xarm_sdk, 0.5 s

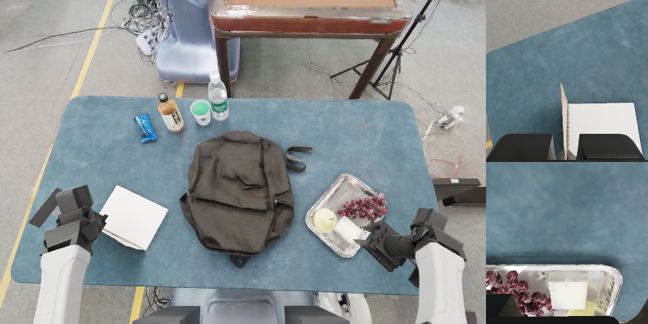R 304 -366 77, 12 16 -98, -73 68 2, 48. L 324 418 131, 24 61 -76, 91 -42 -5, 1. Camera 200 -17 885, 39 1 -92, -1 -100 -1
right.set_servo_cartesian([304.0, -365.7, 77.3, 178.9, 11.5, -133.5])
right.set_gripper_position(550)
left.set_servo_cartesian([323.6, 418.4, 130.8, -175.9, -40.7, 62.6])
left.set_gripper_position(11)

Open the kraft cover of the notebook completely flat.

right.set_servo_cartesian([304.0, -365.9, 77.2, 178.9, 11.5, -133.3])
right.set_gripper_position(548)
left.set_servo_cartesian([337.2, 416.9, 135.6, -176.9, -41.6, 63.4])
left.set_gripper_position(0)
